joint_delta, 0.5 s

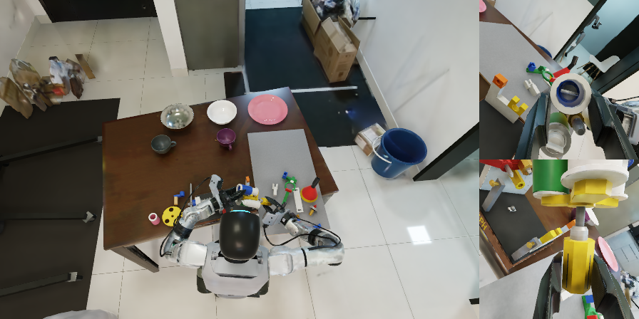R joints -36 -85 79 -15 11 -26 -22, 275 -100 140, 68 71 -17, 58 -40 71, 27. L joints -14 27 -8 -33 -82 42 6, 280 3 228, 58 -81 -6, -64 -50 58, 35. Camera -181 -16 1235, 51 3 -86, 7 -100 0

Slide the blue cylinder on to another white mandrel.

R500500500500500500500489 L491461451522559482494489
